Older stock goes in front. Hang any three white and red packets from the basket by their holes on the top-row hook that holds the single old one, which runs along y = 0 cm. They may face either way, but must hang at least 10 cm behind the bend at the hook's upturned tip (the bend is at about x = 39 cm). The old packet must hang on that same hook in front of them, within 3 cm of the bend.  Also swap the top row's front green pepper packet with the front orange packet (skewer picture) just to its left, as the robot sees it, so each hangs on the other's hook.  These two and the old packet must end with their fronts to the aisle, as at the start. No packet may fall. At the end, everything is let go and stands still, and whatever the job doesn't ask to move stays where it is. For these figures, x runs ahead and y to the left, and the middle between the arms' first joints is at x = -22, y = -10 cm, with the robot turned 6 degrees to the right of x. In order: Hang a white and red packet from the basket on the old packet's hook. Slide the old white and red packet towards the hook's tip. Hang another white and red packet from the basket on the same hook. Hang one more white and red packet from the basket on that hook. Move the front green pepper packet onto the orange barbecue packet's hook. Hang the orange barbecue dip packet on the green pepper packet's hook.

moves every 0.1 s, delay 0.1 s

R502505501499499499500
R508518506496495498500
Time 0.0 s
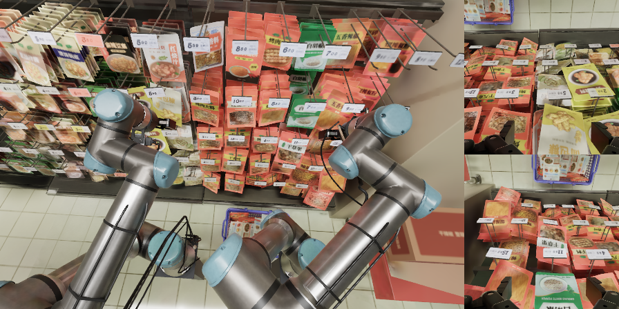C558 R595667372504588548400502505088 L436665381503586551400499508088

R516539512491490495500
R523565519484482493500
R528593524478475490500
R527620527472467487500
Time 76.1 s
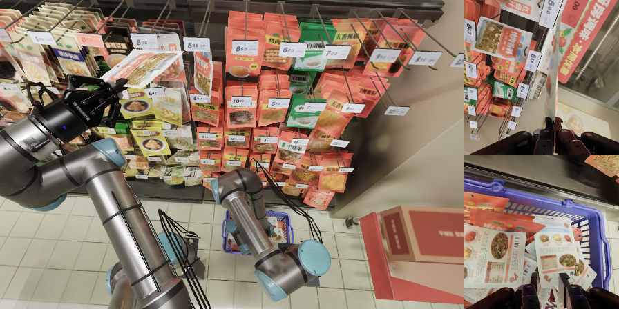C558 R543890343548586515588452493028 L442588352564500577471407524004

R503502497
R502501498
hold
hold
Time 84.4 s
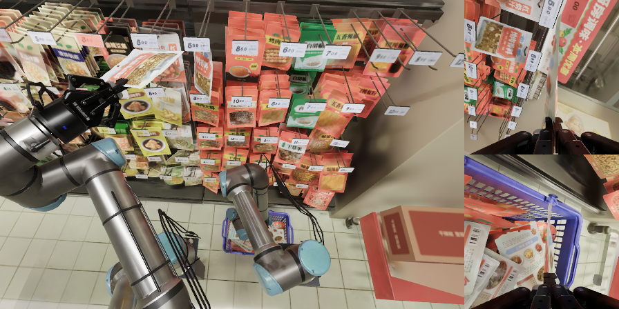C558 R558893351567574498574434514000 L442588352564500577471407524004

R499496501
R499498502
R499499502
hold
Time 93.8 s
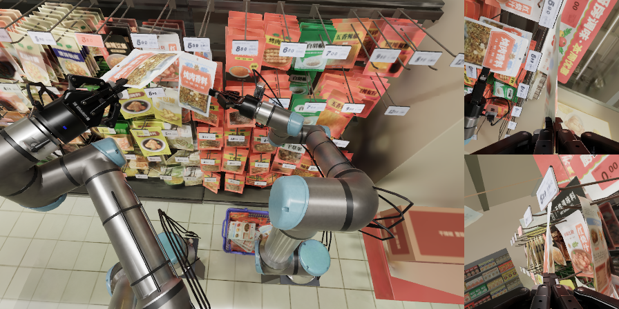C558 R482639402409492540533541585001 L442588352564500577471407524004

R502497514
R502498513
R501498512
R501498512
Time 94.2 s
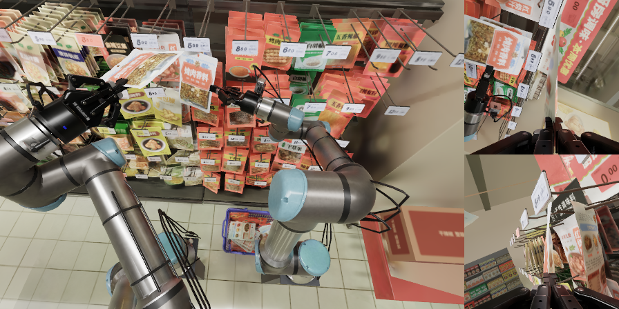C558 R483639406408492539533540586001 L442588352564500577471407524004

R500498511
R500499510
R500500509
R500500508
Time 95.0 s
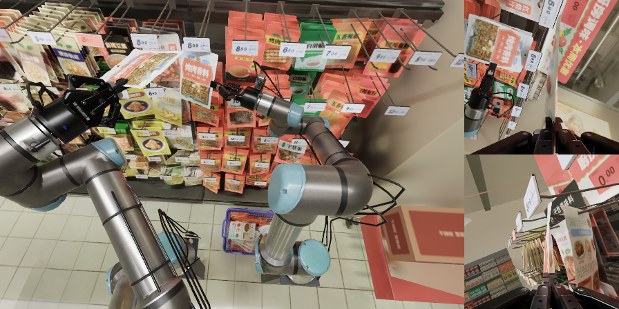C558 R483638410408491539533540586001 L442588352564500577471407524004

R500501505
R500501505
R500502505
R500501504499500500499
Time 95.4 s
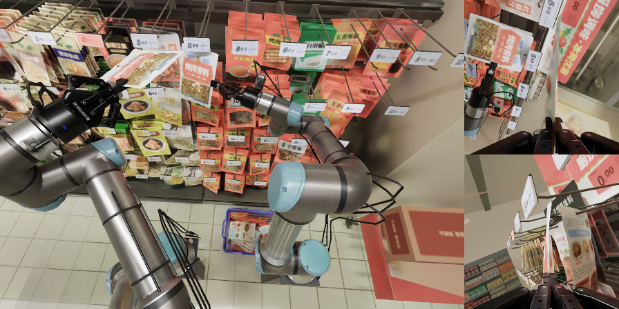C558 R483639411408491539533540586001 L442588352564500577471407524004

R500501503
R500501503
R500501503
R500501504
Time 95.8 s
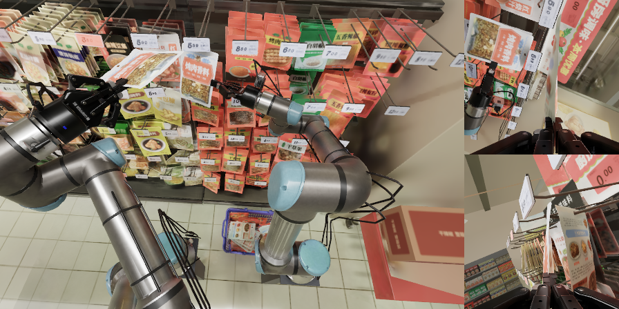C558 R483639412408492539533540585001 L442588352564500577471407524004

R500501504499500499499
R501502504
R501502504
R501501504
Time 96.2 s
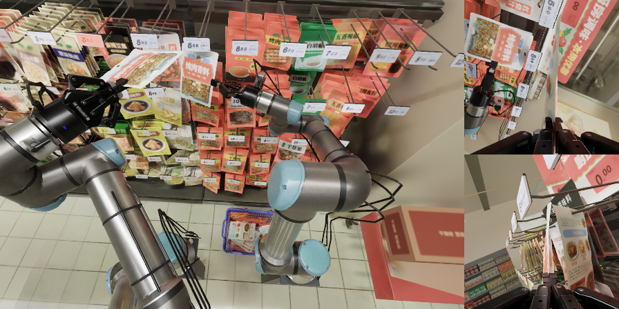C558 R483639413408492539533541585001 L442588352564500577471407524004

R500501503
R500501502
hold
hold
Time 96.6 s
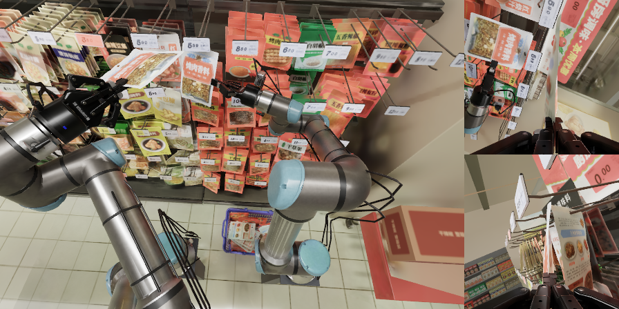C558 R483639414408493539533541585001 L442588352564500577471407524004

hold
R500502505498500500499
R500503509
R499504514496501501499
R499504518496502501499
R499503521495502502499
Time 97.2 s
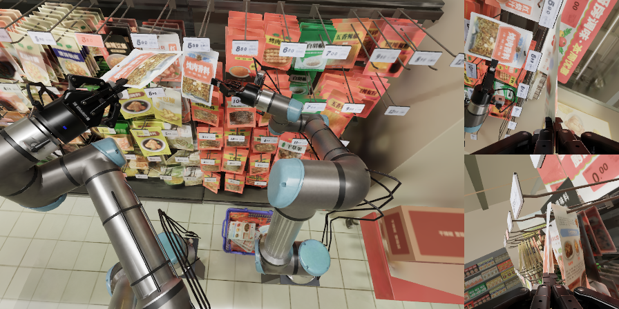C558 R483640416409493540533543584001 L442588352564500577471407524004

R498502522495503502499
R499501517496502501499
R499501512497502501499
R499500507498501500527
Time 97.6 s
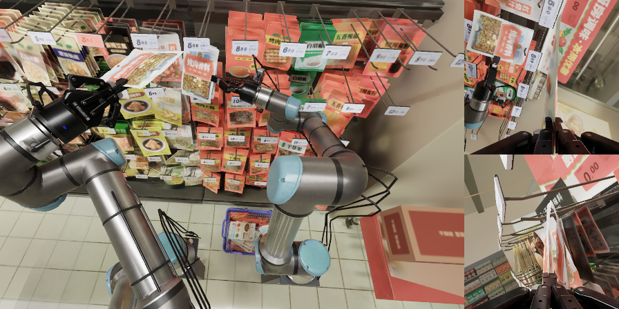C558 R483641421409494542535546582001 L442588352564500577471407524004

R500500503499500500527
R500500501499500500527
R500500500500500500527
R500500500500500500520
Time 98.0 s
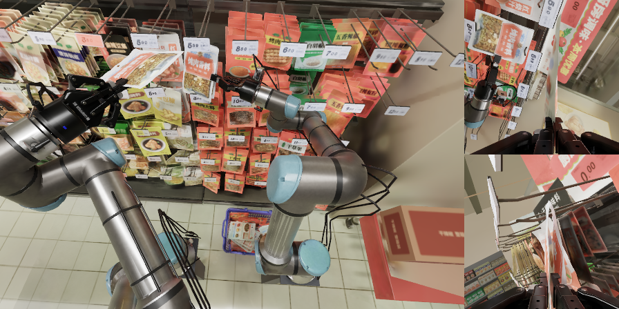C558 R483641422410494542535547581023 L442588352564500577471407524004

hold
hold
hold
hold
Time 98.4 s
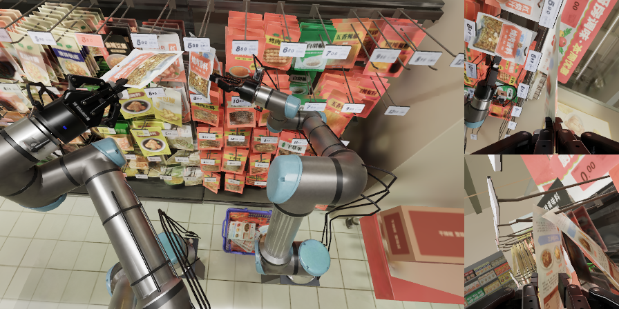C558 R483641422410494542535547581028 L442588352564500577471407524004

hold
hold
hold
hold
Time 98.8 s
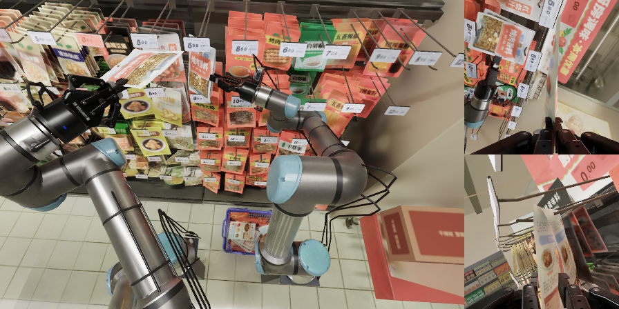C558 R483641422410494542535547581028 L442588352564500577471407524004

R506501499
R511501497
R517501496
R521501494
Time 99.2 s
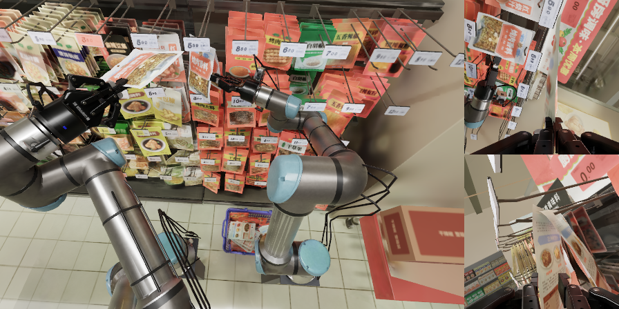C558 R485641422410494542535547581028 L442588352564500577471407524004

R519501494
R517501490
R514501486
R512500482
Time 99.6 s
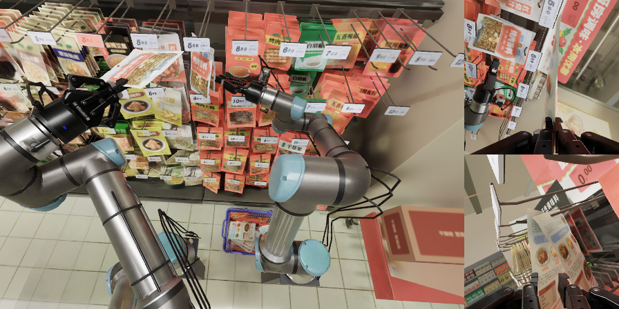C558 R489641420410494542535547581028 L442588352564500577471407524004

R511500479
R510500479
R510500479
R509500481
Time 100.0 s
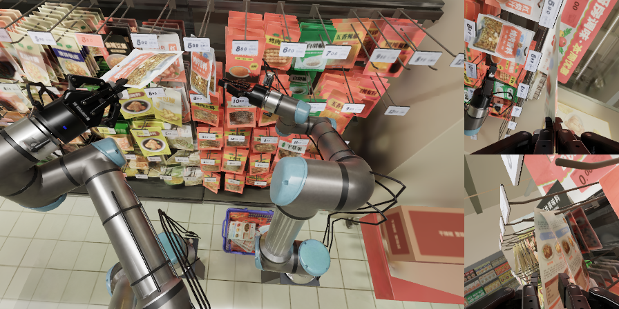C558 R492641415410494542535547581028 L442588352564500577471407524004

R508500482
R507500483
R506500484
R505500485
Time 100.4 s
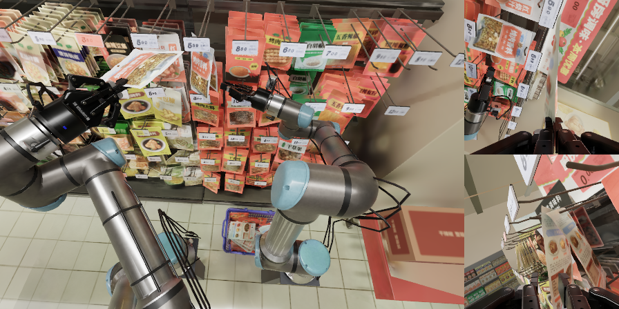C558 R494642411410494542535547581028 L442588352564500577471407524004

R504500487
R504500488
R503500489
R503500490
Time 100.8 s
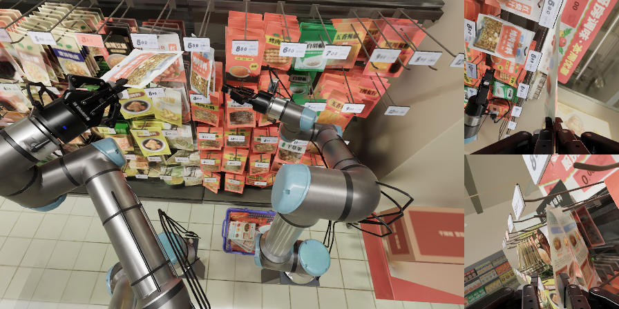C558 R495642408410494542535547581028 L442588352564500577471407524004

R503500491
R502500492
R502500492
R502500493
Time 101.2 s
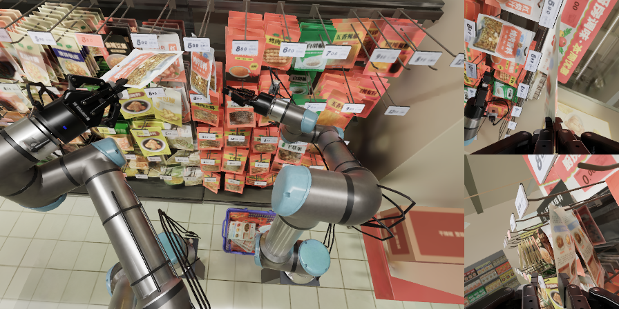C558 R495642406410494542535547581028 L442588352564500577471407524004

R502500494
R502499494
R502499495
R502499495
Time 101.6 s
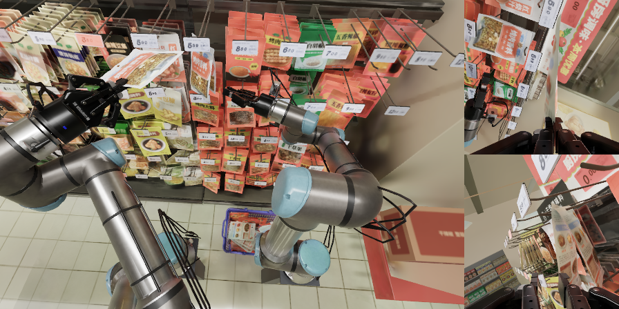C558 R496642405410494542535547581028 L442588352564500577471407524004

R501500495
R501500495
R501500495
R501500495
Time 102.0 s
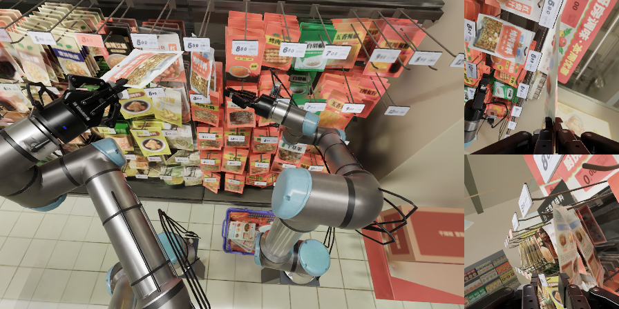C558 R496642404410494542535547581028 L442588352564500577471407524004

R501500495
R502500495
R502500495
R501500496
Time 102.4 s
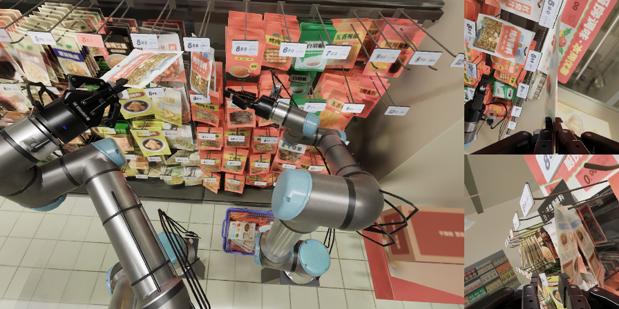C558 R496642403410494542535547581028 L442588352564500577471407524004

R501499497
R500499498
hold
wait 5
R495513501495499501500
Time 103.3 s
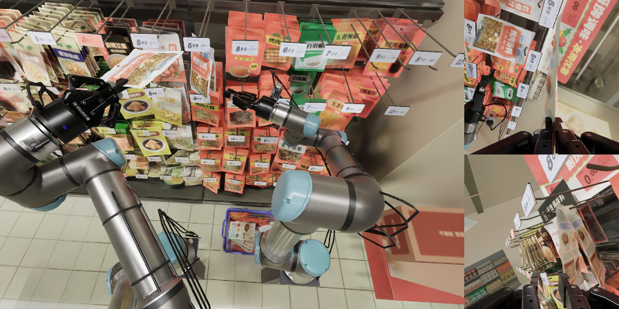C558 R496642402410494542535547581028 L442588352564500577471407524004

R479548501481496504500
R454601495460492507500
R457595495462492507500
R434643475444489507500
R447613476456491505500
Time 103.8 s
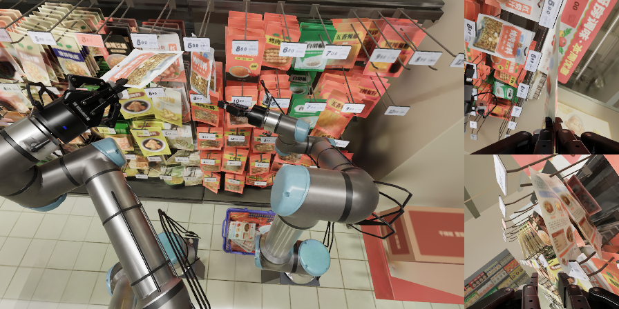C558 R487662402407500538527570566028 L442588352564500577471407524004

R428658444439489502500
R444625450452491501500
R459594459464493500500
R449627423450491496500
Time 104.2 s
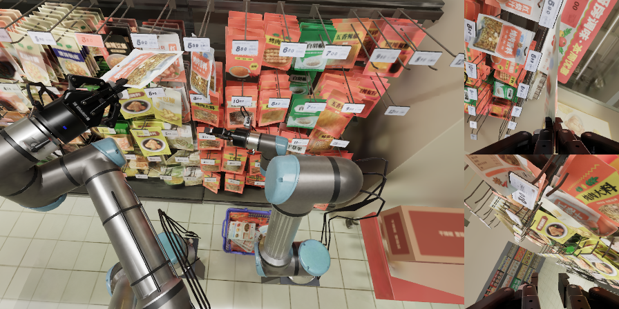C558 R472694392404512527520592532028 L442588352564500577471407524004

R461599436461493496500
R452639389444489491500
R464609407456491492500
R475581427467493493500
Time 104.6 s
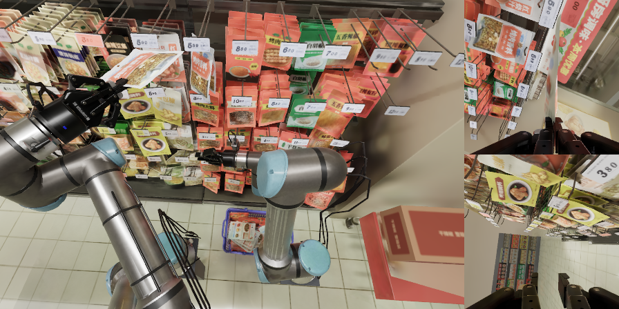C558 R462722373404523513523597497028 L442588352564500577471407524004

R478593399460492490500
R485570421469494491500
R488581397463492488500
R493570405467493489500
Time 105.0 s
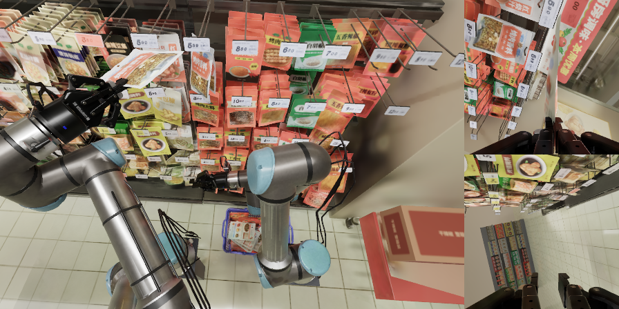C558 R457741352405532499531591471028 L442588352564500577471407524004

R496552426475494491500
R498534451484496494500
R499518473491498496500
R500509486496499498500
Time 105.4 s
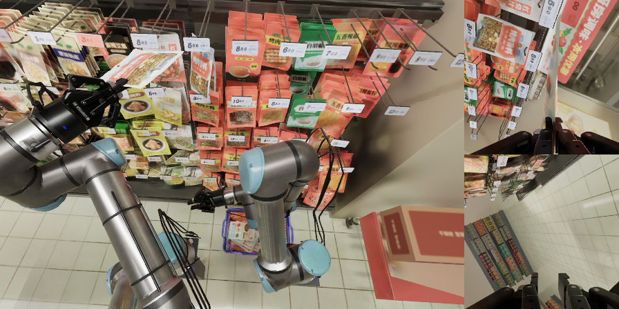C558 R455753335408537488538581455028 L442588352564500577471407524004

R500505493
R500503497
R500502499
hold
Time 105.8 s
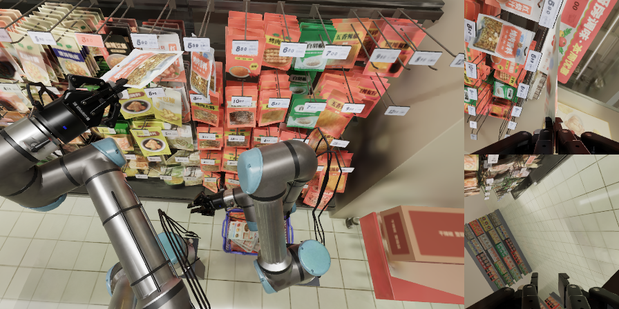C558 R456754334408538487539580454028 L442588352564500577471407524004

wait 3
R501503505
R505513517502502498500
R513530536505504495500
R523551557508506491500
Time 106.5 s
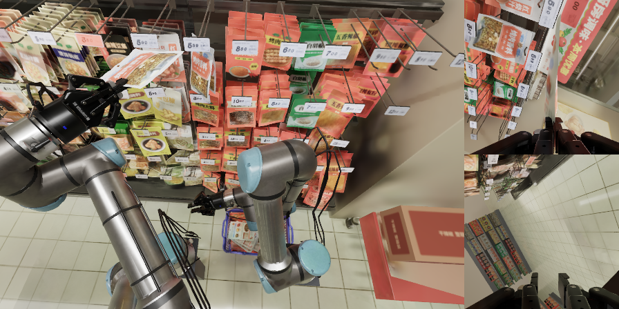C558 R456756336409539488540580455028 L442588352564500577471407524004

R537573577511508487500
R552596593514508483500
R545580575511507486500
R560595580512506483500
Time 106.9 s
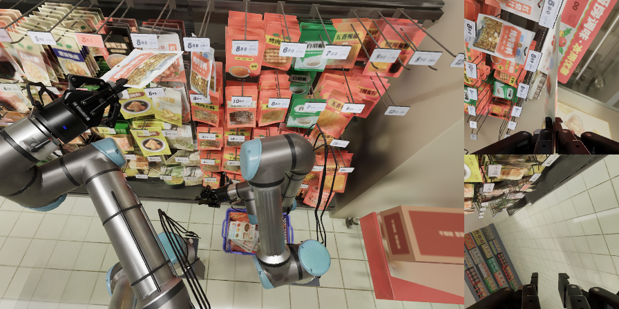C558 R465774355413549498546579460028 L442588352564500577471407524004

R547571556508504487500
R565591563509504483500
R584612566509503479500
R572594553507502483500
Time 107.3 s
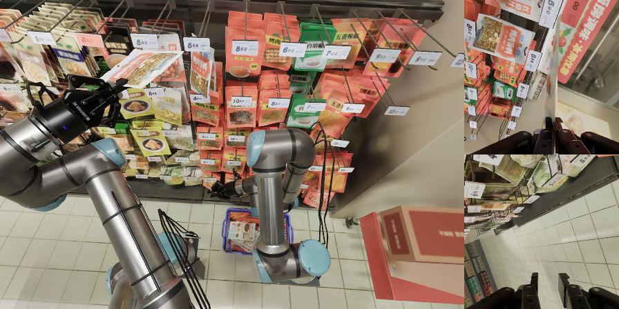C558 R479794371420560506554576464028 L442588352564500577471407524004

R591613551507500479500
R569585533505500485500
R587604529504498481500
R567579518503498486500
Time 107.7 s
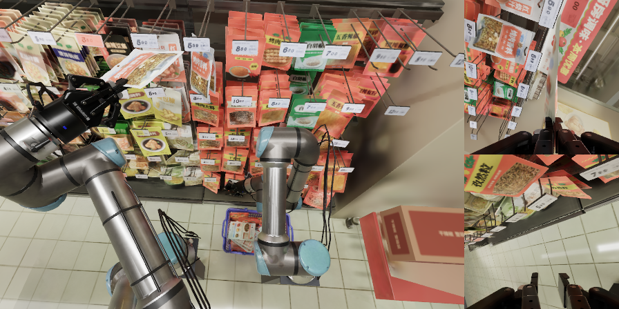C558 R498819382431571510566568468028 L442588352564500577471407524004

R586600513502496483500
R566577507501497487500
R583597498500494484500
R595611486498492483500
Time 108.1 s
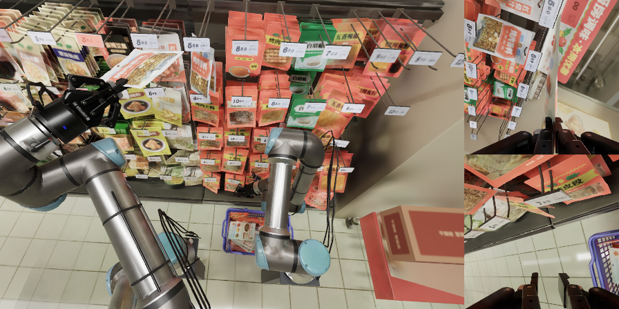C558 R515838385439579510574561471028 L442588352564500577471407524004

R578591485498493486500
R584599472496491486500
R582600461495490487500
R564578466495491490500
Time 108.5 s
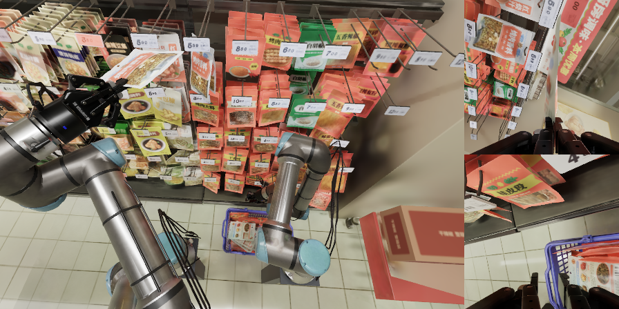C558 R535862382449586505583550475028 L442588352564500577471407524004

R562580457494490491500
R556575453494490492500
R551571450493490493500
R542562452494491494500
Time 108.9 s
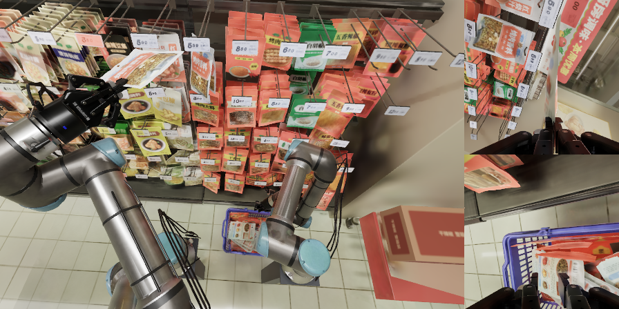C558 R553884371458591497589541481028 L442588352564500577471407524004

R531547461495492496500
R519531474496495498500
R511518484498497499500
R505509492
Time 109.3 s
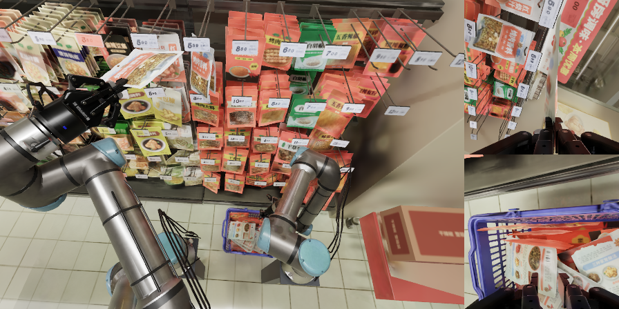C558 R560895362461592491592537485028 L442588352564500577471407524004

R502504496
R501502498
hold
hold
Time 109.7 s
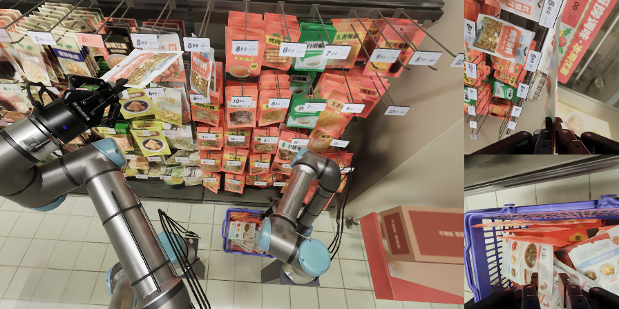C558 R560896361461592490592537485028 L442588352564500577471407524004

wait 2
R498505499501500501516
R496511498502501502516
R495516498504501503516
R494520498505502503516
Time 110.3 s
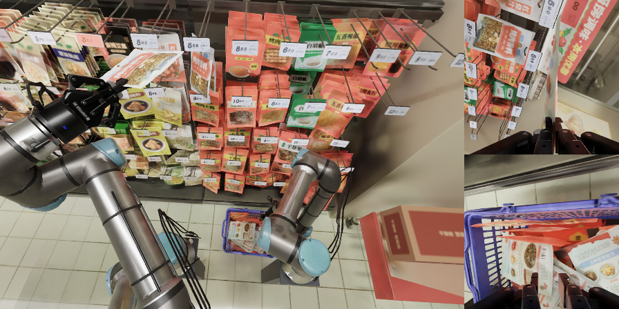C558 R560898361460591491591538485034 L442588352564500577471407524004

R493521498505502504510
R493522497505502504500
R492523497505502504500
R494518498504502503500
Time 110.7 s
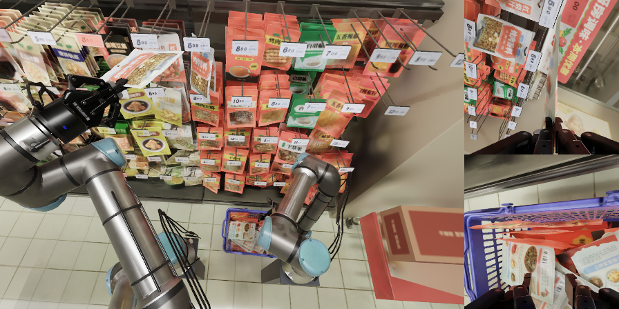C558 R558903360457590495590542485044 L442588352564500577471407524004

R494518498505502503500
R494519498505502503500
R493520498505502503500
R493522498505502504500
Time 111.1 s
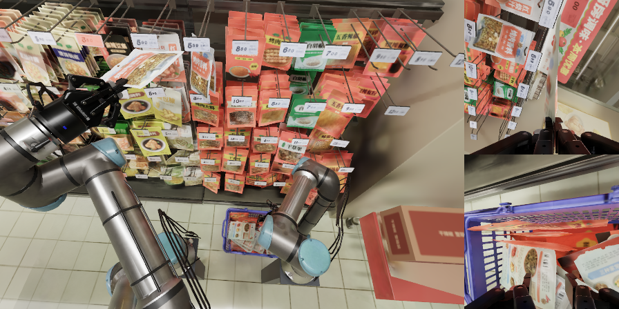C558 R557907359455589500588545486044 L442588352564500577471407524004

R492522497505502504500
R492523497506502504500
R492523497506502504500
R494518498505502503500
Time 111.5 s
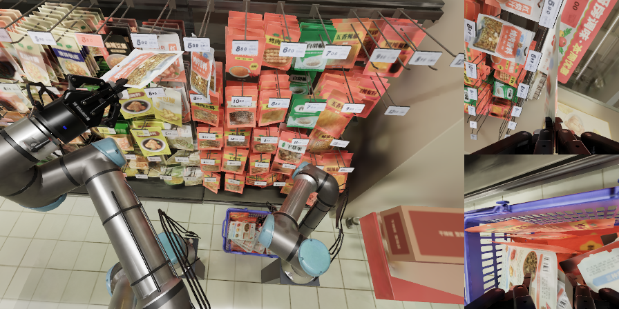C558 R555913359452588504587548486044 L442588352564500577471407524004

R494518499504502503500
R493518499504501502500
R492520499503501502500
R491521499503501502500
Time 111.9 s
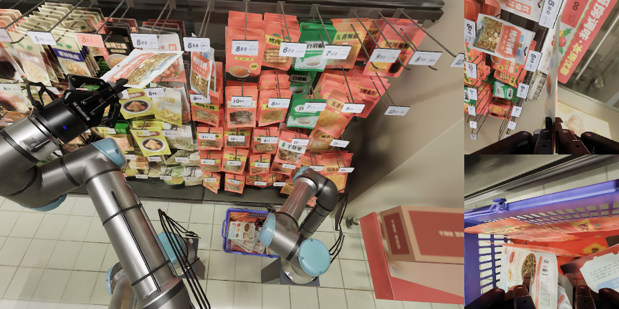C558 R553918358450586508585550487044 L442588352564500577471407524004

R490522500503501502500
R491519500503501502500
R491519501503501502500
R490519502
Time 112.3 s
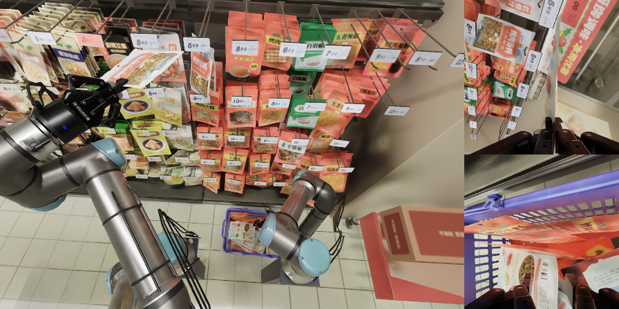C558 R551922358449585510585552487044 L442588352564500577471407524004

R489520502
R488520503
R490516502
R489516502
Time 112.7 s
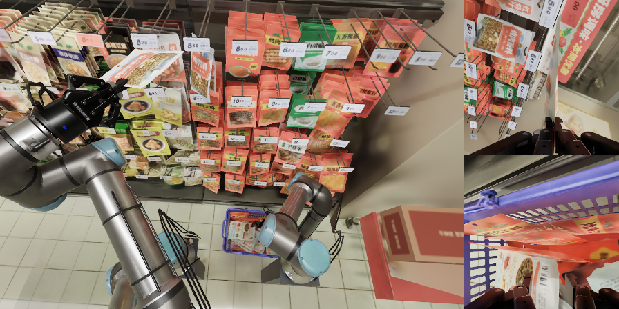C558 R549927359448585512584553488044 L442588352564500577471407524004

R489516502
R491513502
R493508501500500500460
R496503501500500500460
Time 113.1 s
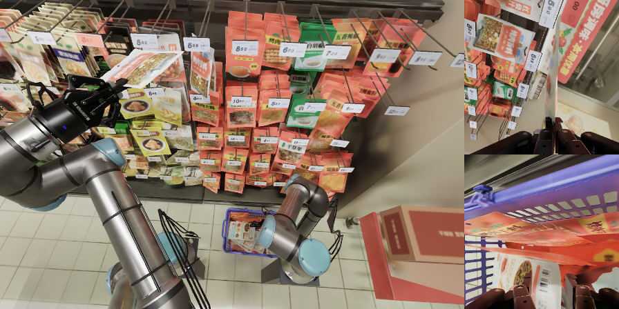C558 R547931359448585512584553488044 L442588352564500577471407524004

R497499500500500500460
R498496500
R499495501500500500464
R499494501500500500480
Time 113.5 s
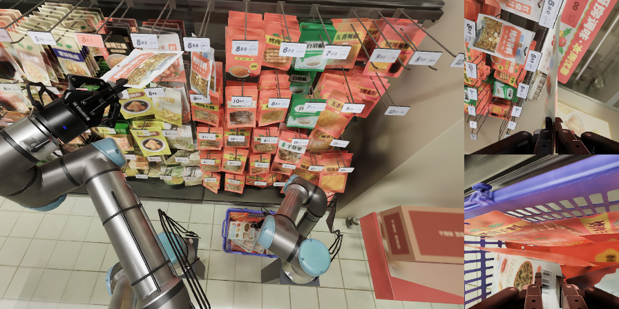C558 R546931359448585512584553488010 L442588352564500577471407524004

R498489501500500500490
R496485500500500500492
R494481499500500500492
R493481499500500500493
